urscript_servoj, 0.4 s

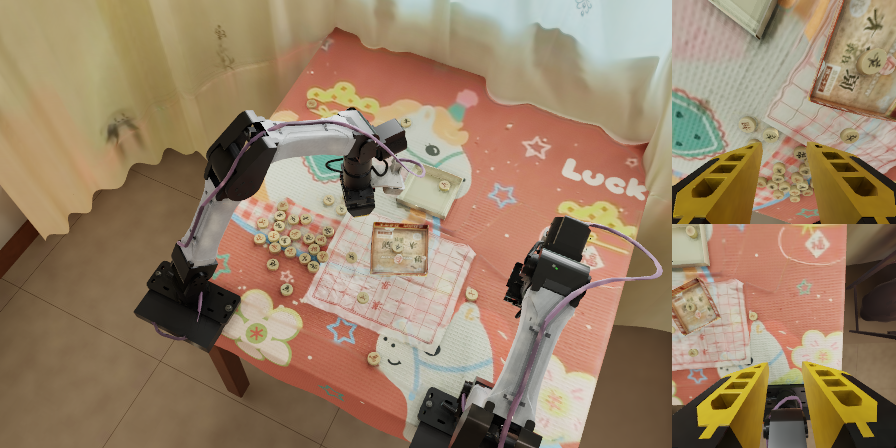R joints 0 58 67 -80 0 0, 190 -312 226, 33 -1 -94, -1 -100 0, 34. L joints -34 118 93 -62 -1 19, 332 88 73, 4 -1 -100, -80 -59 -2, 44. Camera -367 -210 1223, 46 23 -85, 44 -90 0
servoj([0.0015, 1.0093, 1.1626, -1.3908, 0.0053, 0.0030]) # right
rq_move(164) # right
servoj([-0.5941, 2.0665, 1.6175, -1.0869, -0.0108, 0.3387]) # left
rq_move(136) # left

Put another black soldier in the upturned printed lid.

rq_move(163) # right
servoj([-0.3932, 1.9700, 1.4055, -0.9128, -0.0032, 0.6984]) # left
rq_move(135) # left
